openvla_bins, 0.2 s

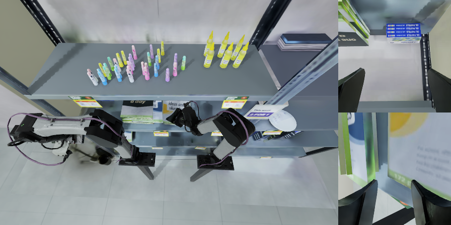R 8 49 924, -60 -26 75, 65 39 65, 47. L -461 58 692, -2 5 100, -100 -2 -2, 87. Camera 859, 1 -53 -85

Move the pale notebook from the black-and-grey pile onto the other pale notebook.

122 128 131 129 127 132 135 128 128 128 128 128 128 255
